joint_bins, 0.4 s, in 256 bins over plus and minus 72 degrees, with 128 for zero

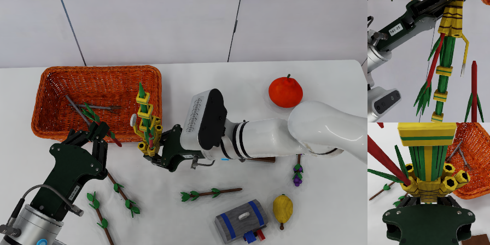R joints 60 87 20 70 149 -18 -82, 402 48 149, 23 75 -62, 96 -29 0, 24. L joints 17 -94 -40 -106 138 34 192, 359 114 318, 88 -46 12, 48 87 -12, 5. Camera 110 -6 764, 50 -1 -87, -2 -100 0

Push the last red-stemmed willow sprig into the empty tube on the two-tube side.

128 128 128 128 128 128 128 0 124 120 130 138 131 134 129 0
